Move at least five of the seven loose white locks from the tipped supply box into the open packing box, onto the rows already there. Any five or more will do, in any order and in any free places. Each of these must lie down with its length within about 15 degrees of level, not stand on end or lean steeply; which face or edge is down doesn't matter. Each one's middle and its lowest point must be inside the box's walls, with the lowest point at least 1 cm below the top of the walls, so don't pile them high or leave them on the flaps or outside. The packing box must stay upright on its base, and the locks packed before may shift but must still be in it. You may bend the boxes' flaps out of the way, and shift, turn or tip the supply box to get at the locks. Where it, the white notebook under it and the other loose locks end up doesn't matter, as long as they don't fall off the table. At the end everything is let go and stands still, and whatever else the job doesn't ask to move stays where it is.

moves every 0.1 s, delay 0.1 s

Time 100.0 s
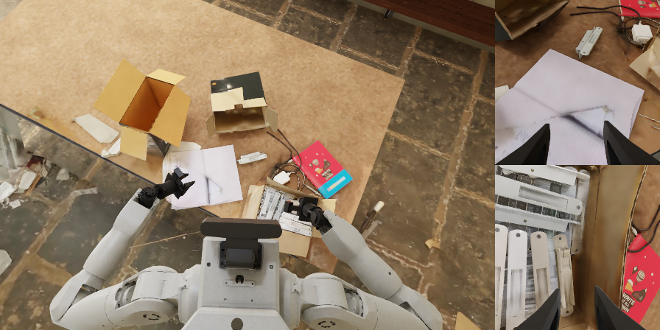C569 R558818324478586547519457588028e637772214 L440814351566553553564499423045e359780223

hold
hold
hold
hold
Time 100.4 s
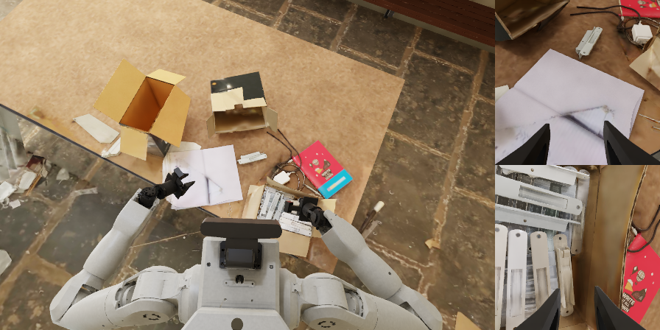C569 R558818324478586547519457588028e637772214 L440814351566553553564499423045e359780223

done
